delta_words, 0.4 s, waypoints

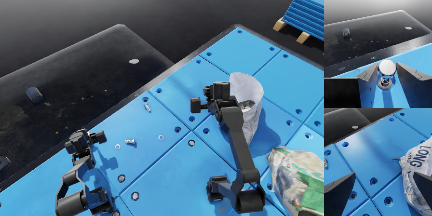R 194 684 472, -6 68 73, 100 0 8, 86. L -411 882 398, -34 53 78, 93 4 38, 23. Camera 944, -2 84 54, 100 2 0

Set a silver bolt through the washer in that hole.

L left 3 down 13 away 3 tipaway 2 ccw 1 tipright 2 close 23
